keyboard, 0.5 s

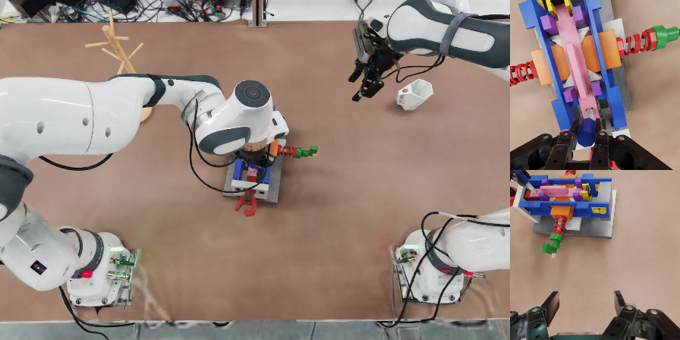R 292 767 536, -33 94 -14, -1 14 99, 70. L -11 854 329, -2 100 -3, 93 1 -38, 21. Camera 1039, 0 94 34, 100 0 0

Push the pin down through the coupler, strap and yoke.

L> a1 f7 s2 i2 q2 l1 x21
